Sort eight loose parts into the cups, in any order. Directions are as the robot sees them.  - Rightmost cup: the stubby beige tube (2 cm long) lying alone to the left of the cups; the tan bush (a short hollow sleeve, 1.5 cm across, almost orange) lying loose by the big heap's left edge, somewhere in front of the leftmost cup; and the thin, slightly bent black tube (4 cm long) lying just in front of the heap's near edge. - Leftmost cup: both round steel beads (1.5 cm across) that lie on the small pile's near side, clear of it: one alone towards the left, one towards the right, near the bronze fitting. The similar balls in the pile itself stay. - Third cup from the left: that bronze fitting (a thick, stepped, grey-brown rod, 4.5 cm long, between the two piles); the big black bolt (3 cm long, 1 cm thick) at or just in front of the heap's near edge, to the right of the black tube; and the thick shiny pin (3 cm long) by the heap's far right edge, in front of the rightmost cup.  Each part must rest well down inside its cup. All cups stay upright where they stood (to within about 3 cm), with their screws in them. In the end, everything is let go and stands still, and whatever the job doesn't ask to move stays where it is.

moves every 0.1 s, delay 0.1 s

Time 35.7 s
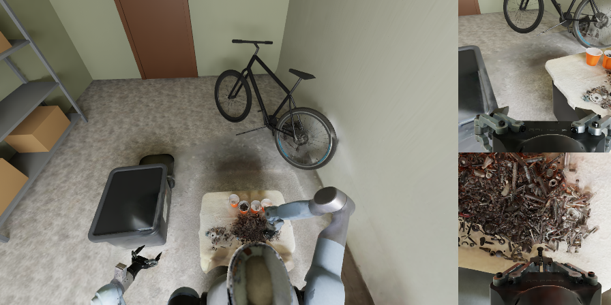C548 R555829363502600493597500524006e600679345 L393783336526556579595500468104e431758208

R478473561510509503495
R479477564510510502495
R479480565510510502495e501517503
R479481566510510503495e505525502
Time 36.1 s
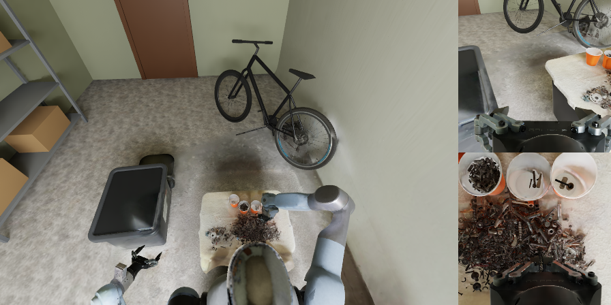C548 R547819386499600505599500511006e599678345 L393783336526556579595500468104e431758208

R480493560508509503495
R481501557507508502495
R486516543504505501495e487539508
R493527532502503501495e493547504
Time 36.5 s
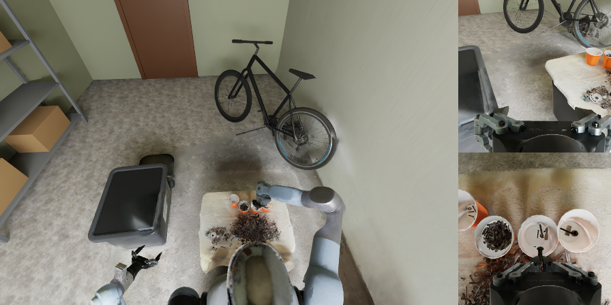C548 R540817409498599516600502500006e596687348 L393783336526556579595500468104e431758208

R497536515
R498534510
R498526507
R500521504e497525498
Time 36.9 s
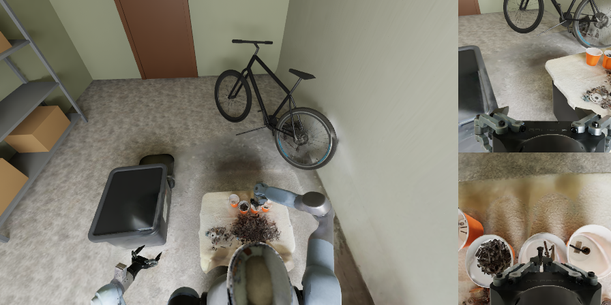C548 R538831416497599517600504498006e592702349 L393783336526556579595500468104e431758208

R500510503e502517497
R498504500
R500498502
R500498501
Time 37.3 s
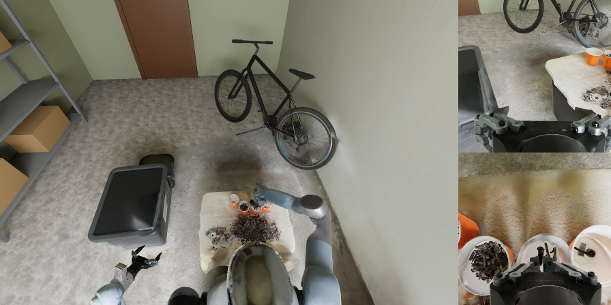C548 R538834416497599517600503498006e591707349 L393783336526556579595500468104e431758208

hold
hold
R500498501
R500498501
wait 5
R500500500501500500514
R500501500500500500508
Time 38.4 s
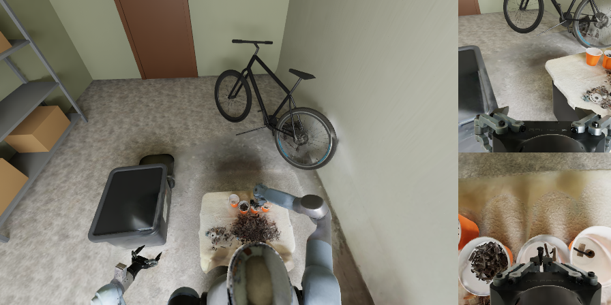C548 R538833417497598517600503498007e592707349 L393783336526556579595500468104e431758208

R500490499500500500506
R500480497
R501465493e522487493
R503458490501498500500e529486490
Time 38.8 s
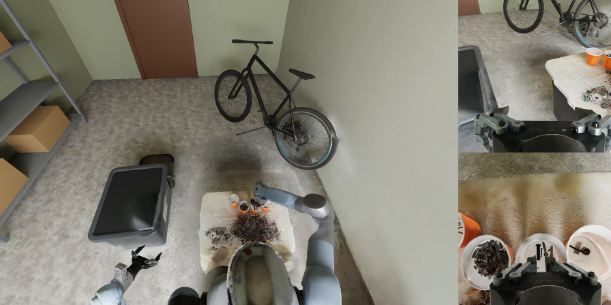C548 R540826415498598517600502498014e597703347 L393783336526556579595500468104e431758208

R513469482501493500506
R521483475501490500506
R534506468501487499505
R538520466501485499500
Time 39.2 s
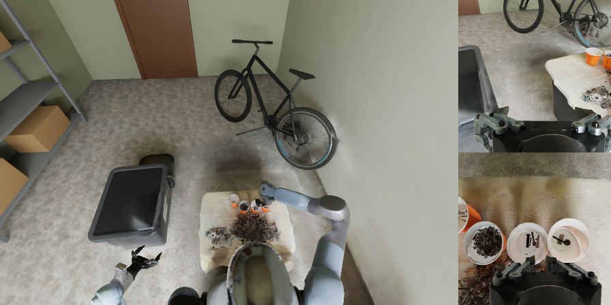C548 R547817409497598520600502508018e608699342 L393783336526556579595500468104e431758208

R529532472500487499500
R518538482500490499500
R506532491500495500500
R505525498e490503507
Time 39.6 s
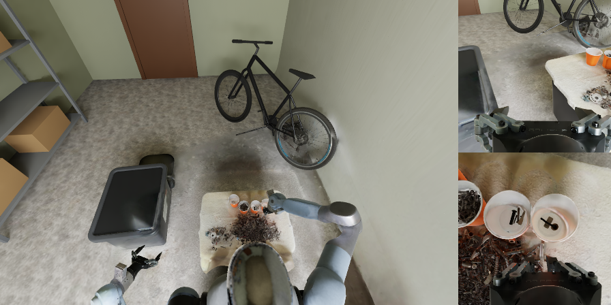C548 R557828401494598521597500524019e616700336 L393783336526556579595500468104e431758208

R501513501e490497507
R501504501
R500499502
hold
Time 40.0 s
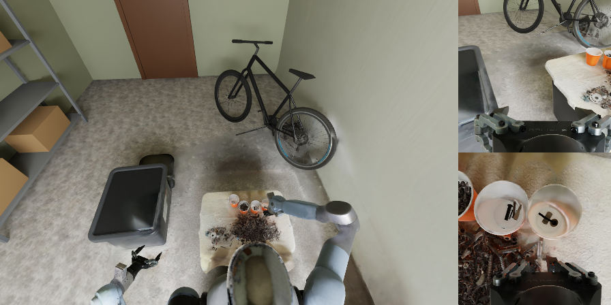C548 R558833401495598520597500524019e614701338 L393783336526556579595500468104e431758208

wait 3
R500508501
R501515503
R502519502
R502517501e488503507
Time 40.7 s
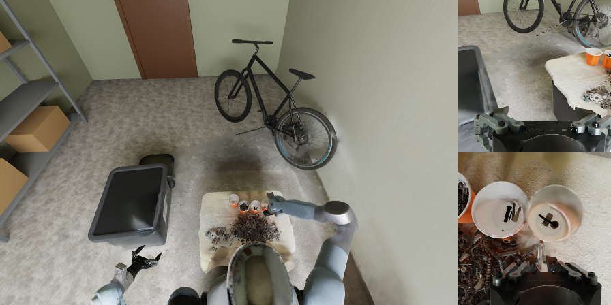C548 R558836402494598521597501524019e612702339 L393783336526556579595500468104e431758208

R501514501e488500508
R501512502
R501507503500499499481
R500505500500499499481
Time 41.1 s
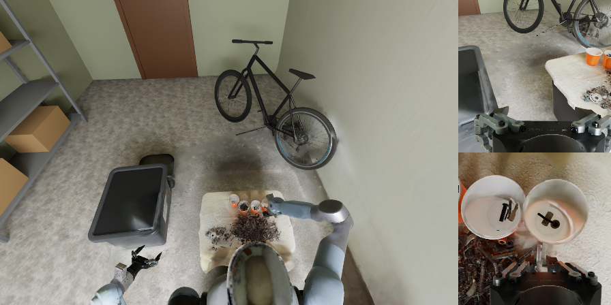C548 R558841403494598521597500525013e609703341 L393783336526556579595500468104e431758208

R501503499499500500488
R501503498499500500493e497498502
R501503498500500500493e497498502
R501503498500499499493
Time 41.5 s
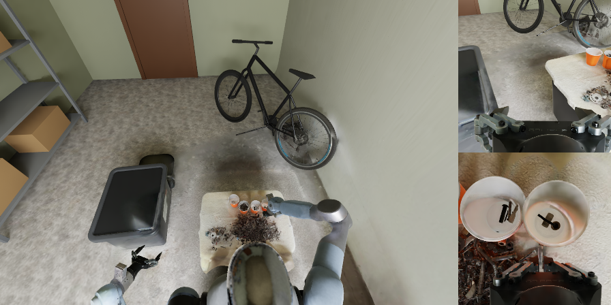C548 R558841403494598521597500525008e608703341 L393783336526556579595500468104e431758208

R501503497
R501503497
R501503497
R501503497
R501503497
R501502497
R501502497
R501502498
R501502498
R501492495
R502481493
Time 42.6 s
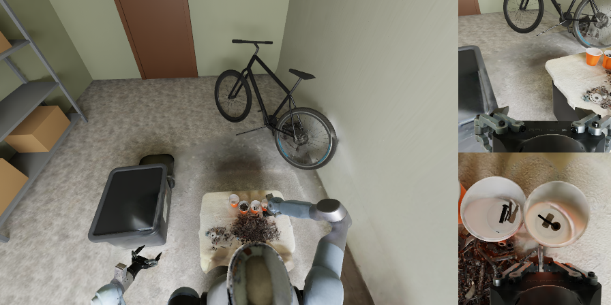C548 R558841403495598521597500525008e608702341 L393783336526556579595500468104e431758208

R501459492499504501493
R499445492499507501493
R491441496499508502493
R486444498499508502493
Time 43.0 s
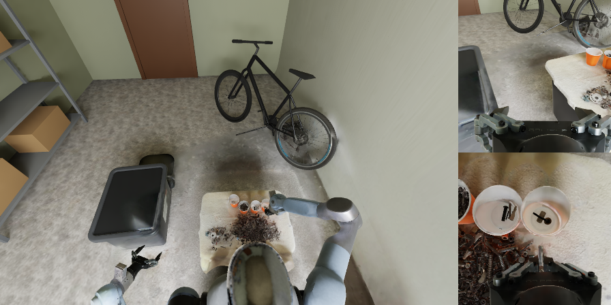C548 R559825400496598519598500518008e613694339 L393783336526556579595500468104e431758208

R481461507500507502493
R476477514500506501493
R469502523499508501493
R464516533499510501493
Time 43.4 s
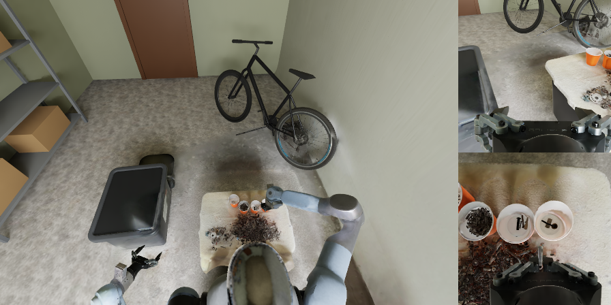C548 R551813402496598518600502507008e611689340 L393783336526556579595500468104e431758208

R470527530499507500493
R477529527500504500493e471538513
R489532518e484540505
R496535510
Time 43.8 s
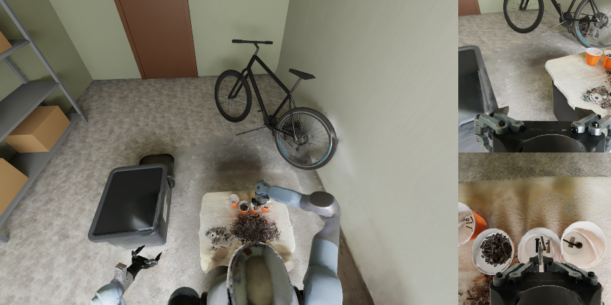C548 R539824414497598518600503499008e597700347 L393783336526556579595500468104e431758208

R500530505
R500522504
R501512502
R501505500e501508498
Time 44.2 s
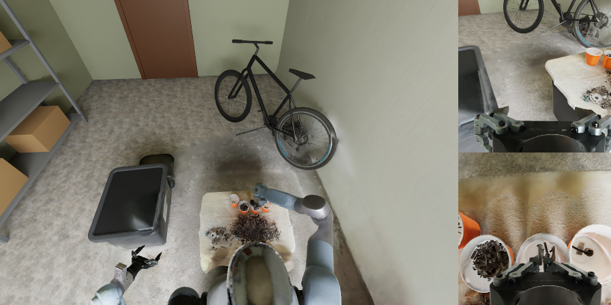C548 R539833416497598517600503498008e593707348 L393783336526556579595500468104e431758208

Re503505498
hold
hold
hold
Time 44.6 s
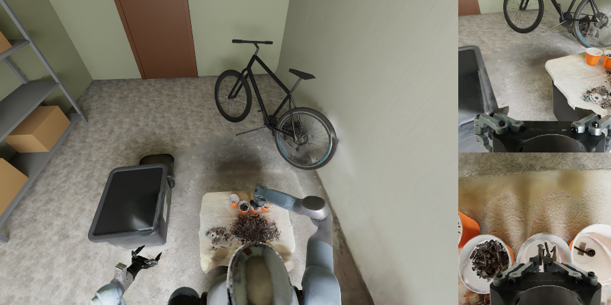C548 R538833416497598517600503498008e593709348 L393783336526556579595500468104e431758208

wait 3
R500500500500500500514
R500500500500500500513
R500489498500500500511
R500478496
R497460494500501501500
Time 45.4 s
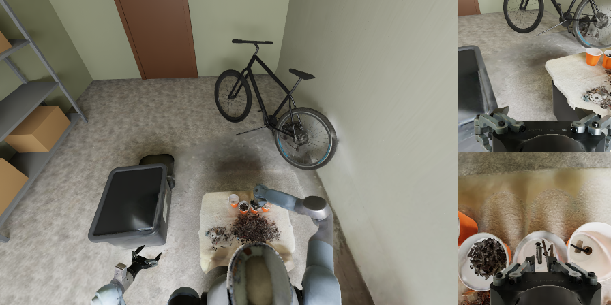C548 R539832415498599517600503498019e595707347 L393783336526556579595500468104e431758208

R494449490500502501500
R485452481500507503500e523492491
R476462472500511504500e520506490
R462485458498516506500
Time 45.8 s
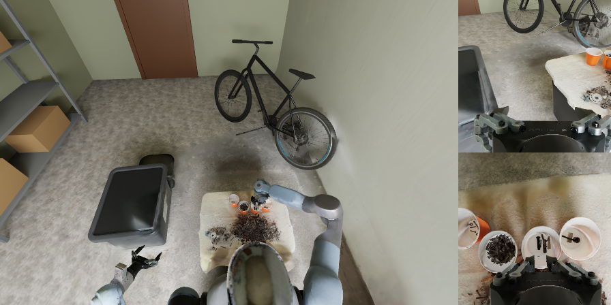C548 R538814410498598517599504489019e602702345 L393783336526556579595500468104e431758208

R454500452497520506500
R451513449496521506500e491544496
R450518450496521506500e488557492
R450523447495523507500
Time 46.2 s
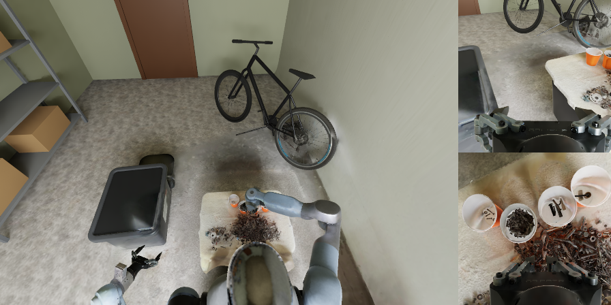C548 R521814394496599516591510460019e601712343 L393783336526556579595500468104e431758208

R450521450496522507500
R453521453497521506500e477550487
R455523455497520506500e475556482
R461524459496514505500
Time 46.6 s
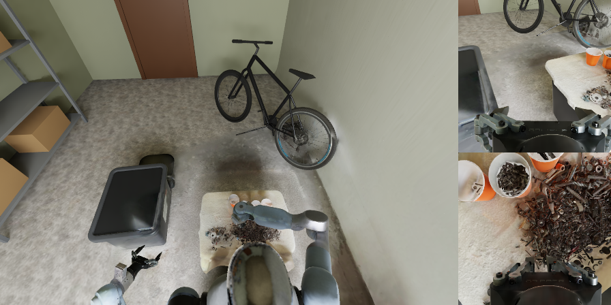C548 R503823377493599514572515432019e593731340 L393783336526556579595500468104e431758208

R469523470497508503500
R481519486499504501500e484526488
R490518492e489523487
R495511496
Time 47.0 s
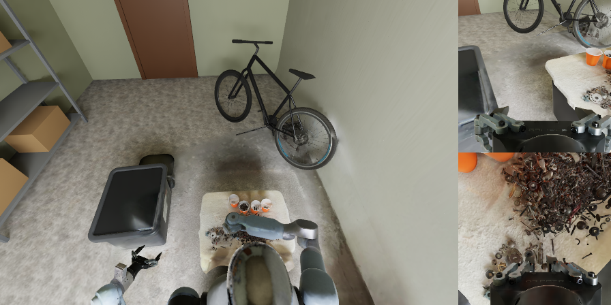C548 R492831367491599513564516424019e586744335 L393783336526556579595500468104e431758208

R497503498
R497499500
R497499500
R497499500
R498499500
R498499500
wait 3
R498507501
R497515502
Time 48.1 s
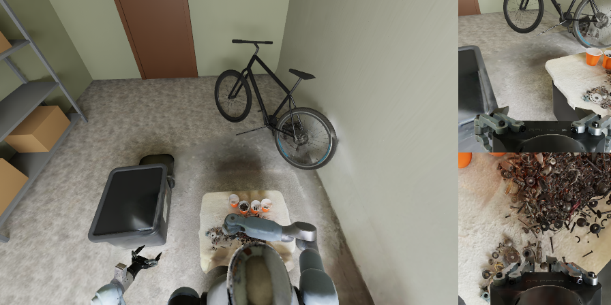C548 R491833366490599512563515424019e584746334 L393783336526556579595500468104e431758208

R499518501
R501517500
R500514501e497511491
R500513500e497511491
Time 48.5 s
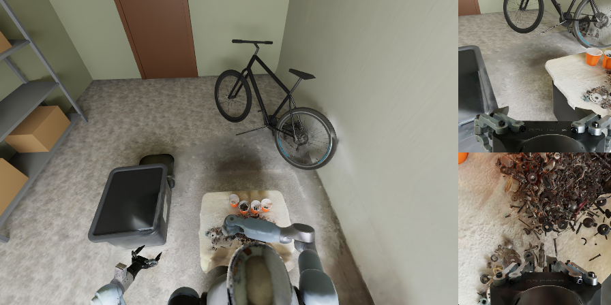C548 R490840368490599513564516424019e583749332 L393783336526556579595500468104e431758208

R499509498499501500481
R500505499500501500481
R500502500500500501488
R500501500500500500491
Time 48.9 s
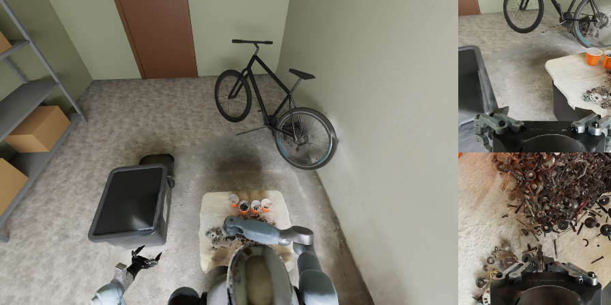C548 R490842367491599512563515424010e582751330 L393783336526556579595500468104e431758208

R500501500500500500491
R500501500500500500491
hold
R502491500
R504481500
R514466509500498500491
